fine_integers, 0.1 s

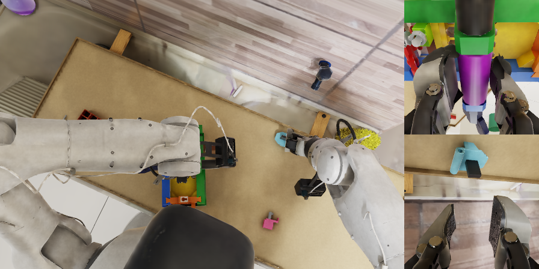R 459 -145 117, 28 32 -90, -39 90 20, 35. L 275 90 156, -1 1 -100, -90 -44 1, 29. Camera 189 1 1060, 19 8 -98, 40 -91 0
45907,-14529,11662,-5083,27232,3824,3472,27477,9035,15596,-26615,16674,250,2896

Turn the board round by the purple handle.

45739,-14653,11658,-3194,26649,5100,3546,27844,10903,16075,-27884,14395,131,0
